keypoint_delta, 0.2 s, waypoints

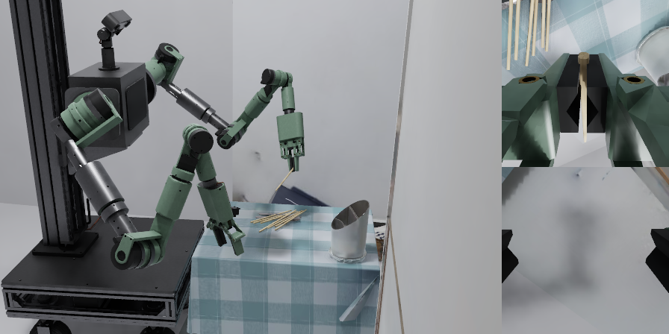R -52 725 1341, 27 96 -1, 53 -16 -83, 75. L 154 696 1904, 7 85 -52, 86 -31 -40, 4. Camera 901, 0 34 94, 100 0 0

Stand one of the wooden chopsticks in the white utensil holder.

R500500500500500500500500500 L512445462517493496534498499
